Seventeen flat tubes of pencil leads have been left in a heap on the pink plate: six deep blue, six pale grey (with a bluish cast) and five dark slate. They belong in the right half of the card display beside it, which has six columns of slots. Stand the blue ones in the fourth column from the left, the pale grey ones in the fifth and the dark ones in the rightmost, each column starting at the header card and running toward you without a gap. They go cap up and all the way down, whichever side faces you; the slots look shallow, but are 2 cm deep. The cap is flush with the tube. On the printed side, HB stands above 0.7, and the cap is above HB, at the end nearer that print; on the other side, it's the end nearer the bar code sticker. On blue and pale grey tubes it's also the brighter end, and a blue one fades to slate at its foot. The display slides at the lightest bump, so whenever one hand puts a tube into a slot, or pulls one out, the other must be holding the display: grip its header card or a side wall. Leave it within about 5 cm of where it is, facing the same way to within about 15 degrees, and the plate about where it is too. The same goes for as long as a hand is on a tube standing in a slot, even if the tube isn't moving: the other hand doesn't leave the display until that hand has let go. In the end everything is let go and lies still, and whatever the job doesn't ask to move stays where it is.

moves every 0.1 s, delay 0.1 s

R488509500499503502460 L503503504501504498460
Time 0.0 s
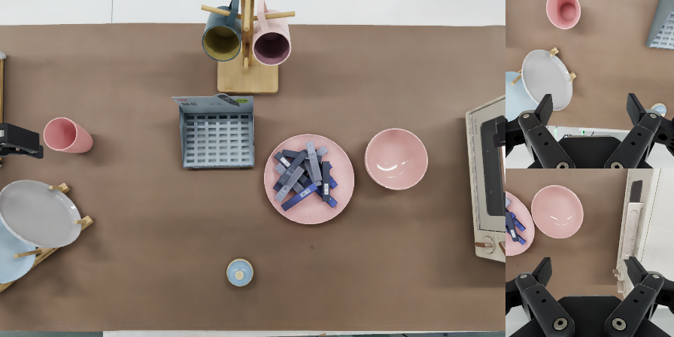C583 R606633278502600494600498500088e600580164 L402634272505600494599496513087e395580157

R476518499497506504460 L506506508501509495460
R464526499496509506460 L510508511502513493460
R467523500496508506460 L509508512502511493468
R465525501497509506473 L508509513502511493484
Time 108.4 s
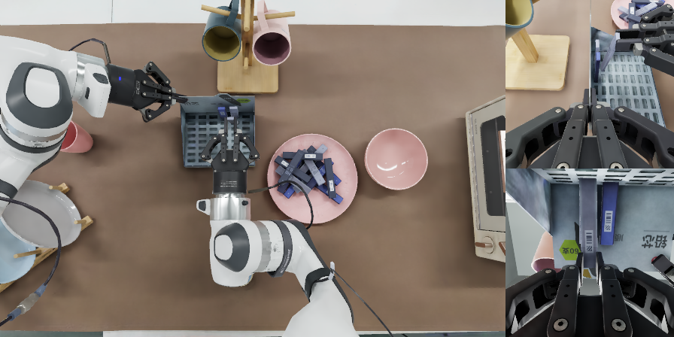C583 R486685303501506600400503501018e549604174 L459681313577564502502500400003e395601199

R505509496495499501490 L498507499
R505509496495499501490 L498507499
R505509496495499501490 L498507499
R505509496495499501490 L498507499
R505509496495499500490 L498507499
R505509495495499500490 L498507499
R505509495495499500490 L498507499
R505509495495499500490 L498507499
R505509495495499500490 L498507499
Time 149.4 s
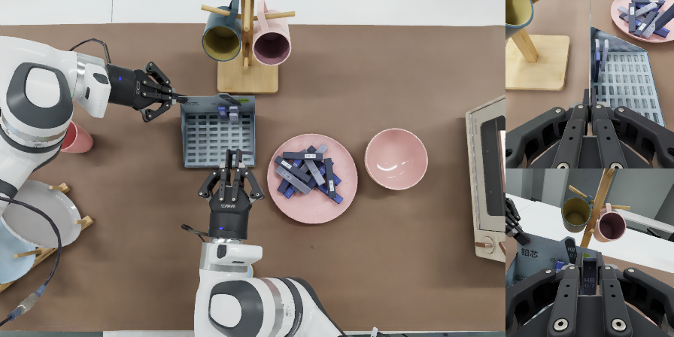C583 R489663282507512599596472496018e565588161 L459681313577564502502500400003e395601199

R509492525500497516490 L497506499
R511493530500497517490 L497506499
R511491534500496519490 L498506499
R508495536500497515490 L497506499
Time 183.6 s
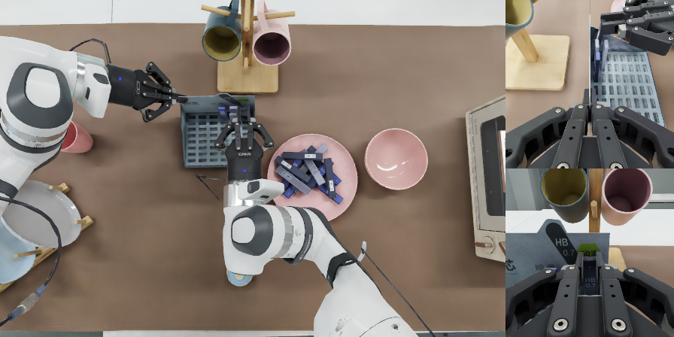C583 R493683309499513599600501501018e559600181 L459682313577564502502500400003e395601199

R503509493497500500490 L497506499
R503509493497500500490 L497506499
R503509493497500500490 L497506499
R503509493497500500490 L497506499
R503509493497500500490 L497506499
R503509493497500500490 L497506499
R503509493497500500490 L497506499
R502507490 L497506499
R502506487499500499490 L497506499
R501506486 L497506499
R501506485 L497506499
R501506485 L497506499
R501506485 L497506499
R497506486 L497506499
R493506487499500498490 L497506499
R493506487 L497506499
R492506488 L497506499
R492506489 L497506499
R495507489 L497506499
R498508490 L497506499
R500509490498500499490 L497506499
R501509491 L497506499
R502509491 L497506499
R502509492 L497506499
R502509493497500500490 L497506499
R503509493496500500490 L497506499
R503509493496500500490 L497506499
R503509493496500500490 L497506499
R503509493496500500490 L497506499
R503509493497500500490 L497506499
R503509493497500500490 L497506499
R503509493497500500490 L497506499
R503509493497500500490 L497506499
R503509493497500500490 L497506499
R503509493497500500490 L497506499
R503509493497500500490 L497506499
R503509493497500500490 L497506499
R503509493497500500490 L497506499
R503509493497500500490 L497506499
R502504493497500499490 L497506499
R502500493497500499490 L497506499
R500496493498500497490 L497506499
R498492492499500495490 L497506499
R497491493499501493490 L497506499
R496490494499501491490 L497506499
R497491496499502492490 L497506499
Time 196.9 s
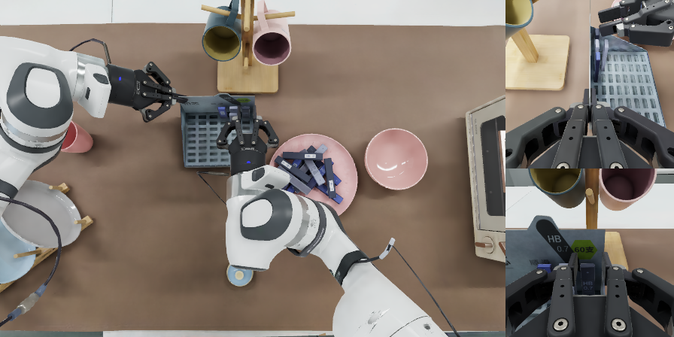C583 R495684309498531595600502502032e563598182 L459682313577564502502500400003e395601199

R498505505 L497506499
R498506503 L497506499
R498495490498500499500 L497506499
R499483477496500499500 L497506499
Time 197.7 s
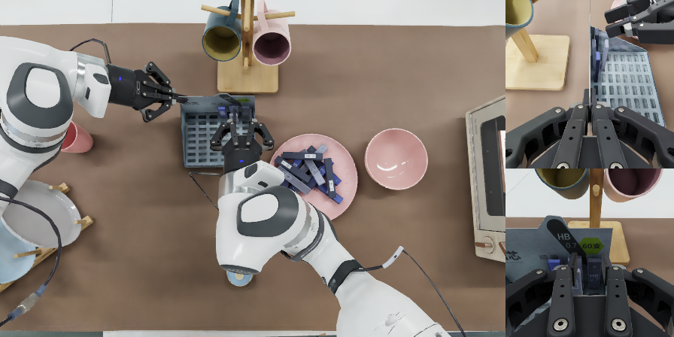C583 R493682306499544590600500500032e566595180 L459682313577564502502500400003e395601199

R546484455482498499500 L497506499
R550495454483498499500 L497506499
R550501452483498498500 L497506499
R549504451482498498500 L497506499
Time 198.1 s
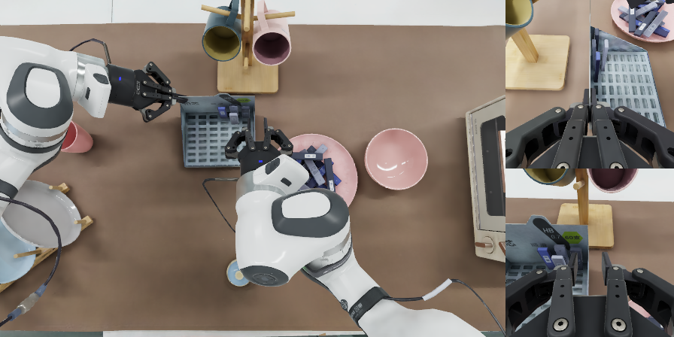C583 R502676298497561580600501503032e576587173 L459682313577564502502500400003e395601199

R550507450482498498500 L497506499
R550508449482498499500 L497506499
R550510449482498499500 L497506499
R550513448482498499500 L497506499
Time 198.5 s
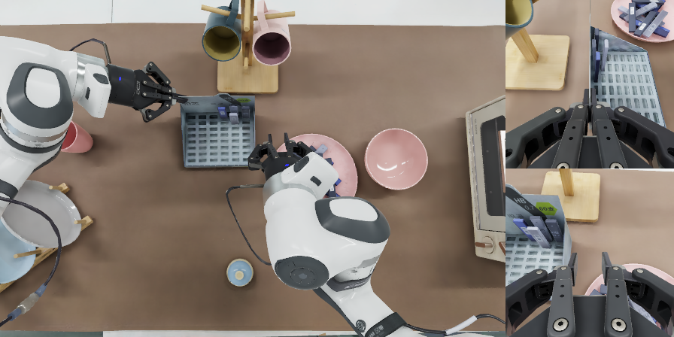C583 R513679289496575566600501505032e583583167 L459682313577564502502500400003e395601199

R549515448482498499500 L497506499
R549517448483498499500 L497506499
R539513457488499498500 L497506499
R540515457487499498500 L497506499
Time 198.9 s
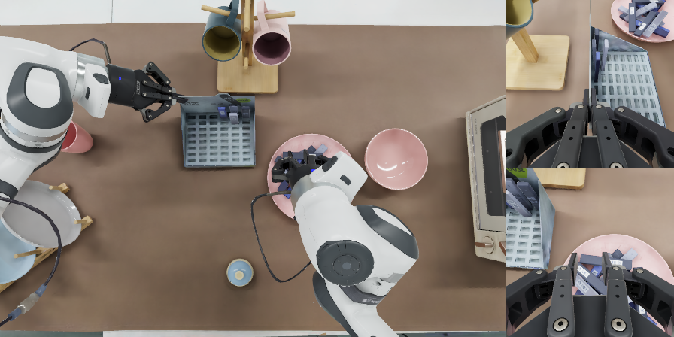C583 R524682281494585552600502508032e588580161 L459682313577564502502500400003e395601199

R542518455485499498500 L497506499
R546520452483498498500 L497506499
R539515458486499498500 L497506499
R537517456486499499500 L497506499
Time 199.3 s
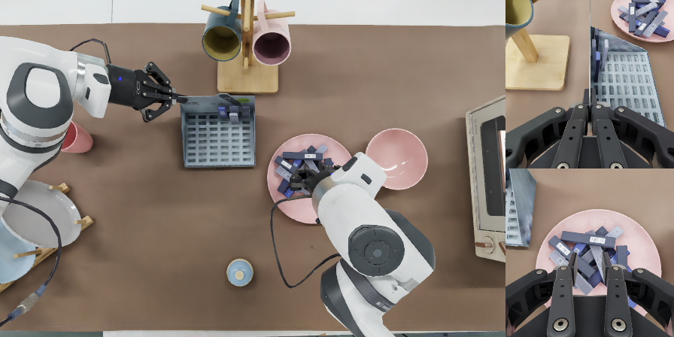C583 R533687274494591541600503509032e591579158 L459682313577564502502500400003e395601199

R536520453485498499500 L497506499
R534521453485498499500 L497506499
R529525456487498499500 L497506499
R522526460489499500500 L497506499
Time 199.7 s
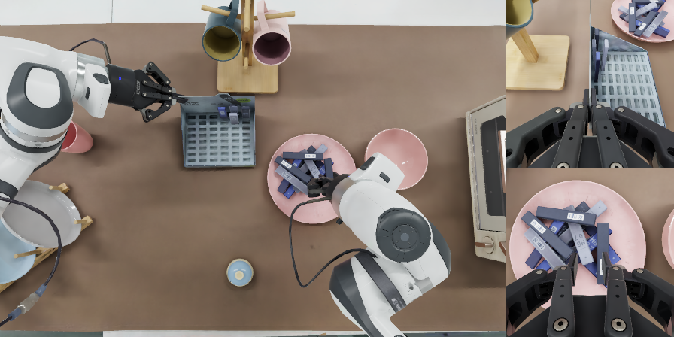C583 R542693269494595529599503510032e594579157 L459682313577564502502500400003e395601199

R516523464492499500500 L497506499
R510523469494499500500 L497506499
R506521474495499500500 L497506499
R504521478497500500500 L497506499
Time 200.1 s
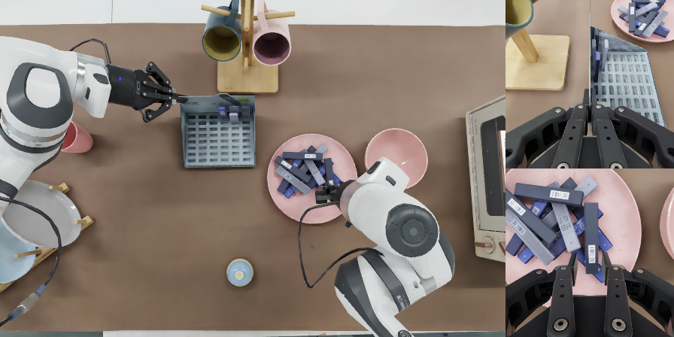C583 R546698264494597523599503511032e594579157 L459682313577564502502500400003e395601199

R503517481 L497506499
R503518483 L497506499
R502518483 L497506499
R502518484 L497506499
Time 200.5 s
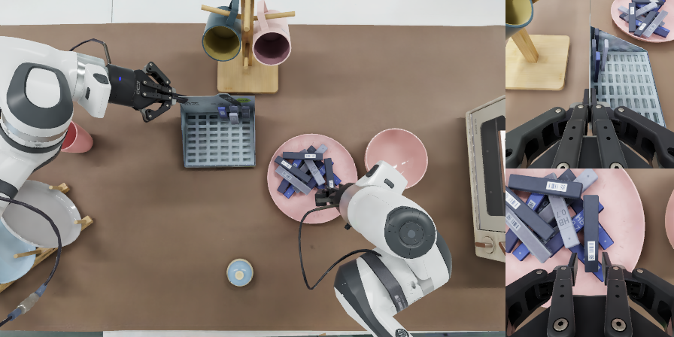C583 R547701263494597523599504511032e594579157 L459682313577564502502500400003e395601199

R502516484 L497506499
R503517484 L497506499
R503517483 L497506499
R503515483 L497506499
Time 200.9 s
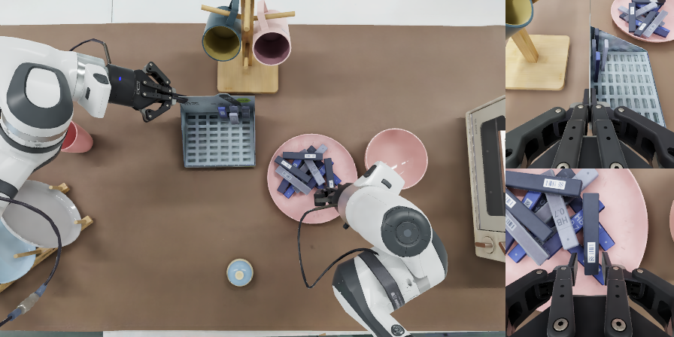C583 R547704263494597523599504511032e593579159 L459682313577564502502500400003e395601199

R502513483 L497506499
R502510483 L497506499
R502508483 L497506499
R502508483 L497506499
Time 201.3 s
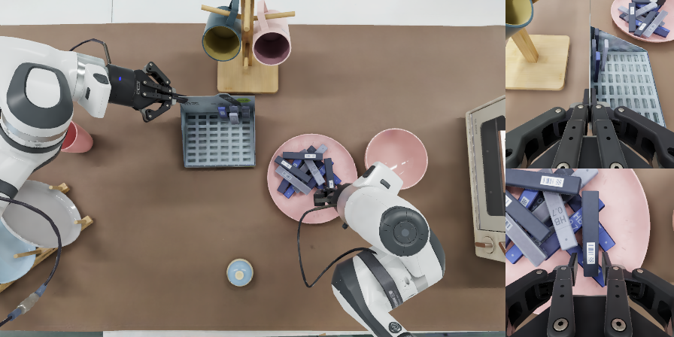C583 R547705263494597523599504511032e592580160 L459682313577564502502500400003e395601199

R502508483 L497506499
R502506485 L497506499
R501503489 L497506499
R501499493 L497506499
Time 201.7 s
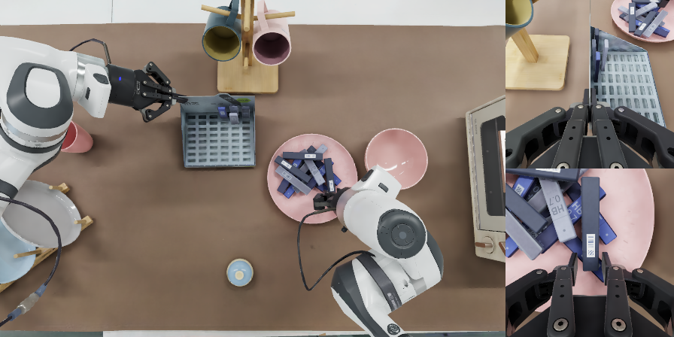C583 R547708261494598521599503512032e592580160 L459682313577564502502500400003e395601199

R501497496 L497506499
R501497496 L497506499
R501497496 L497506499
R501497497 L497506499
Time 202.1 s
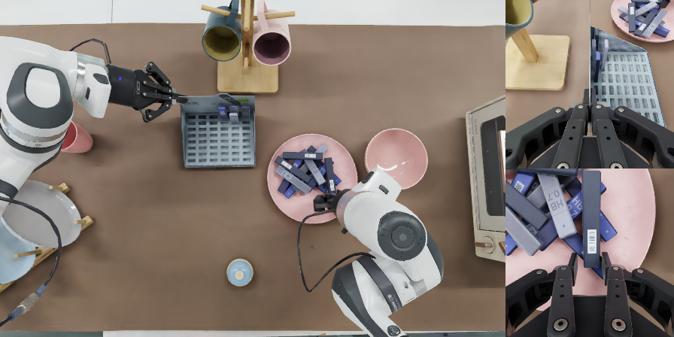C583 R547708260494598521599504511032e592579159 L459682313577564502502500400003e395601199

R500498498 L497506499
L497506499
L497506499
L497506499
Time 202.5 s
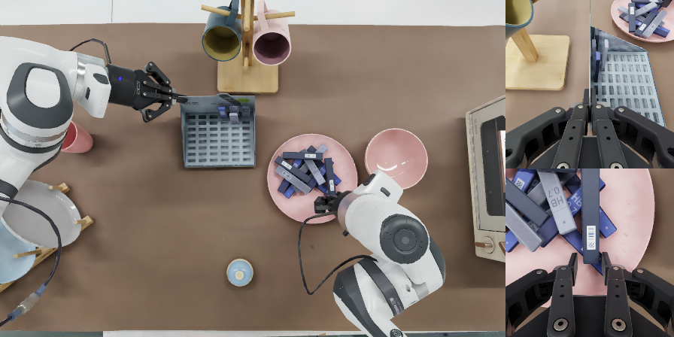C583 R547707259494598521599504510032e593579158 L459682313577564502502500400003e395601199

L497506499
R500499501499499500469 L497506499
R500499501499499500469 L497506499
R500499501499499500469 L497506499
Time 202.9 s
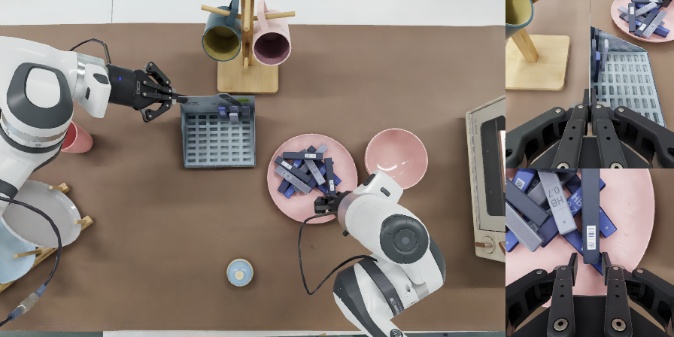C583 R547707259494598521599504510025e593579158 L459682313577564502502500400003e395601199

R500499501500499500483 L497506499
R500499502500499500483 L497506499
R500499502500499500483 L497506499
L497506499
L497506499
L497506499
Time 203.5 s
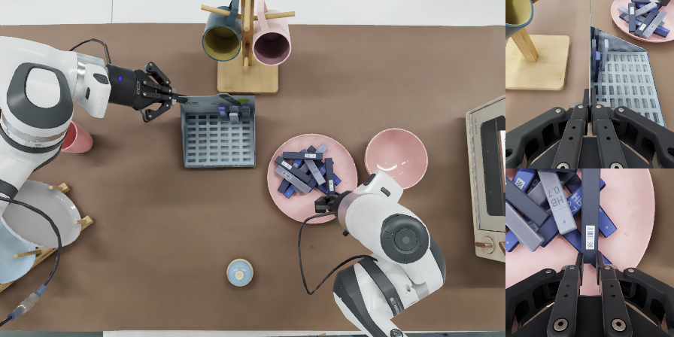C583 R547707259494598521599504510018e593579158 L459682313577564502502500400003e395601199

L497506499
R500490501 L497506499
R501480500 L497506499
R498467500501496498490 L497506499
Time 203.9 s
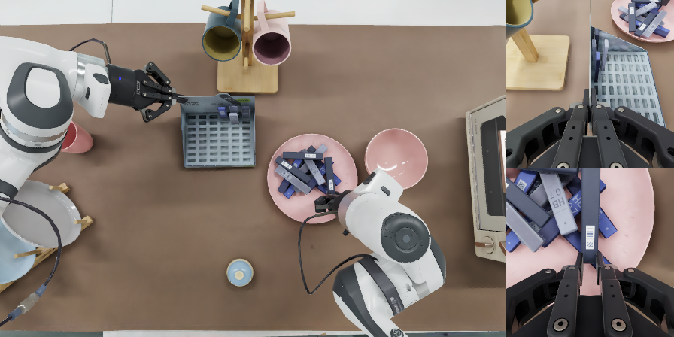C583 R547706259494598521599504511018e594579158 L459682313577564502502500400003e395601199

R496458500503493497490 L497506499
R491463499506486495490 L497506499
R489473499509481492490 L497506499
R488484499511478490490 L497506499
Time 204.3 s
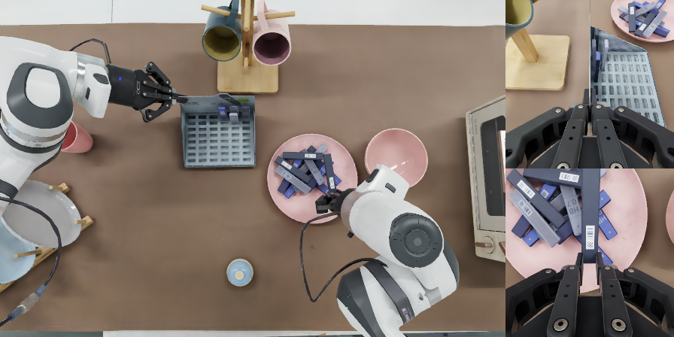C583 R545695260493597522598503519018e597578153 L459682313577564502502500400003e395601199

R487492499511476489490 L497506499
R487495499511476488490 L497506499
R486496500511475489490 L497506499
R486495500511476489490 L497506499
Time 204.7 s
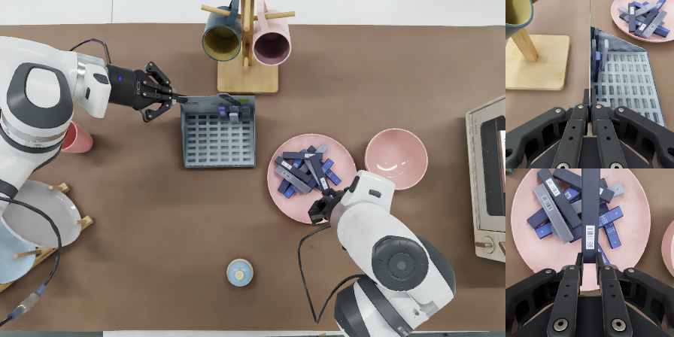C583 R541691260497596529591490541018e598578151 L459682313577564502502500400003e395601199

R485495500511475489490 L497506499
R485495499512475488490 L497506499
R484495499512475488490 L497506499
R484495498511476487490 L497506499
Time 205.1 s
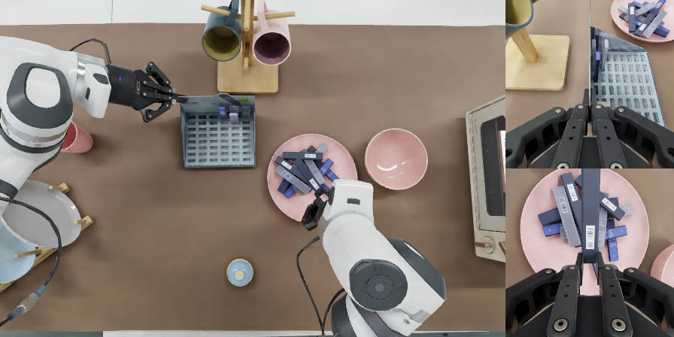C583 R536689260500593538577476560018e597578150 L459682313577564502502500400003e395601199

R484495497511476487490 L497506499
R483495498510476486490 L497506499
R482495499510476486490 L497506499
R482495500510476486490 L497506499
